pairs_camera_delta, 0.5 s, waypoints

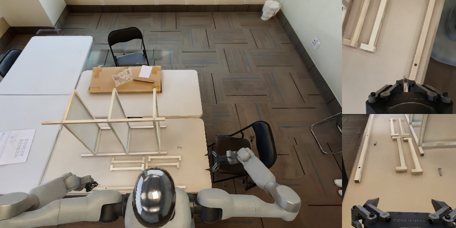R 241 348 1298, -77 29 57, 9 -84 54, 102. L -506 483 1241, 17 38 91, 29 86 -41, 9. Camera 1387, 1 -55 -84

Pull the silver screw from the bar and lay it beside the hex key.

R: rotation rx=+0.0 ry=+0.1 rz=+0.0 grip=-1 | L: position x=-95 y=+13 z=+8 rotation rx=+13.5 ry=+0.9 rz=-30.8 grip=-9
